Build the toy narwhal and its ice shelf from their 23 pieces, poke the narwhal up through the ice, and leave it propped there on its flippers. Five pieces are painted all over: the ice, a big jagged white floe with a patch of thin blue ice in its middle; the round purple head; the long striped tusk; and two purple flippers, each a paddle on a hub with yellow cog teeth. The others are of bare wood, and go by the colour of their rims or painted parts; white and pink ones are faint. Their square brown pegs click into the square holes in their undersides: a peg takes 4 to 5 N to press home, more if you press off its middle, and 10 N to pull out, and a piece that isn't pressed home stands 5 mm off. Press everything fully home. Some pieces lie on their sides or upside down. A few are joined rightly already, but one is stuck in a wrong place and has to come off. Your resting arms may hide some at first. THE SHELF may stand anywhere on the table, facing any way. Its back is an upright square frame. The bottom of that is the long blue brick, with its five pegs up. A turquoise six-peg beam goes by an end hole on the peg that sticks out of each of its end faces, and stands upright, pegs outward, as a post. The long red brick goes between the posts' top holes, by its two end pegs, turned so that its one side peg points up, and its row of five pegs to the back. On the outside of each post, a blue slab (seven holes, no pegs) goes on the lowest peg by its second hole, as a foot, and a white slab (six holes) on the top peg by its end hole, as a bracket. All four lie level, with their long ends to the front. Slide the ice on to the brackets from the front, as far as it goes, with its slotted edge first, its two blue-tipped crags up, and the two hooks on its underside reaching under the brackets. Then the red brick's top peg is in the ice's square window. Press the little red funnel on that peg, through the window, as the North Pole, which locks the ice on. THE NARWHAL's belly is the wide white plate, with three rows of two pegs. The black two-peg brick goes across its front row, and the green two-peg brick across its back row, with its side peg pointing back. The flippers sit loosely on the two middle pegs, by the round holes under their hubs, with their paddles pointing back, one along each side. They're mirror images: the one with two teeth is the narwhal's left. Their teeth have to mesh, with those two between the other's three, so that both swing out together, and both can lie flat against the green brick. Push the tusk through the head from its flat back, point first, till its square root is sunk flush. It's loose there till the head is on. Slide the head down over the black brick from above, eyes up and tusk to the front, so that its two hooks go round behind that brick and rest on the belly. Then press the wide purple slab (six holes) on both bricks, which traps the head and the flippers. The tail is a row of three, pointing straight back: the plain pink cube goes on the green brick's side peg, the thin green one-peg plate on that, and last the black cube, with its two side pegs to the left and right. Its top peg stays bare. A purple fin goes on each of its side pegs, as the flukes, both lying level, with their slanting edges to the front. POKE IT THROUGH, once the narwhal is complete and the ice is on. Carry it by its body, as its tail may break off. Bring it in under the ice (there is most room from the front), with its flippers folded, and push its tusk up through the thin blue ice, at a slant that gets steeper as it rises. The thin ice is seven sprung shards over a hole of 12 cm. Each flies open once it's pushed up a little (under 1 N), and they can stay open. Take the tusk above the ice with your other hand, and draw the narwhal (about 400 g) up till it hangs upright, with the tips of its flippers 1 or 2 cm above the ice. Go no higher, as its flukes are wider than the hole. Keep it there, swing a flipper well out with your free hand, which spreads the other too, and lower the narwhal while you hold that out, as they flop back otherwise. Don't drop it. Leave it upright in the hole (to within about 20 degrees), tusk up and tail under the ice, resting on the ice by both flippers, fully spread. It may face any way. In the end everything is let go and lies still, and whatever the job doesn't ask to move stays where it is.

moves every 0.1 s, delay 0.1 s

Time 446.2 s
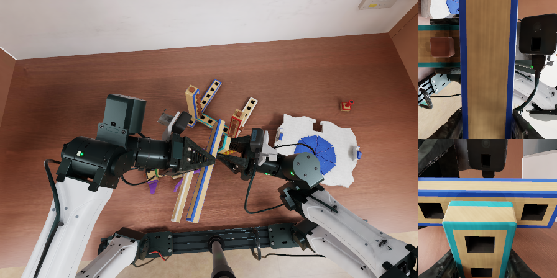C571 R504630291404485522521511597031 L501617281591542500542409499031

R500500502
R500499502
R500499502
R500499502
R500499502
R500499502
R497490502502500501490 L503499495499499499490
R494482502504500502490 L506500491498498499490
R493476503506499503490 L506500488497499499490
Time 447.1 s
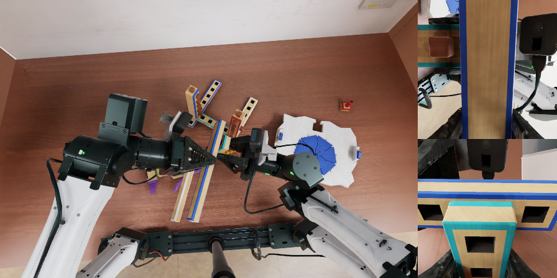C571 R504630292404486524522511597031 L501618281591541501541409499031

R492472501508498504490 L505500485495500499490
R494476502506499504490 L504502487494501499490
R496480503505500503490 L504504489494501500490
R497486503503500502490 L503505492495502499490
